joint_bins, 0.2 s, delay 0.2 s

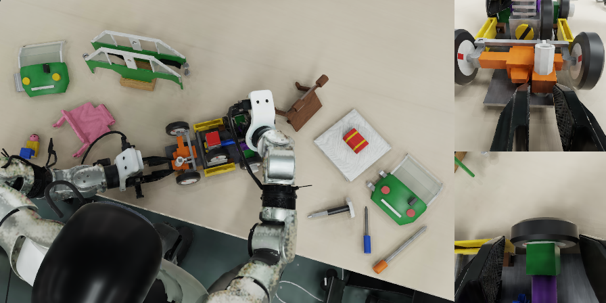R joints -57 -17 13 31 27 57 27, 397 -19 33, 45 63 -63, 57 -75 -34, 60. L joints -45 72 -101 -4 -54 -45 5, 244 79 30, 58 -77 -26, -80 -60 0, 19. Camera 55 -128 928, 28 11 -95, 36 -93 0

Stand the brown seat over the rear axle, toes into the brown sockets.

137 114 123 94 136 151 127 185 128 128 128 128 128 128 128 0
